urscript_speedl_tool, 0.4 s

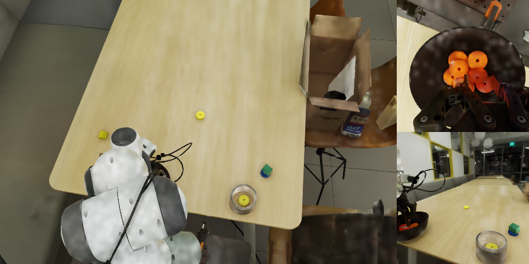R -203 1250 544, 0 100 0, -98 0 -18, 46. Camera 1297, 0 85 52, 100 0 0

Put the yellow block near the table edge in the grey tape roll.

speedl(in_tool([-0.103, 0.048, -0.091, 0.00, 0.00, 0.14]), a=5)
rq_move(125)
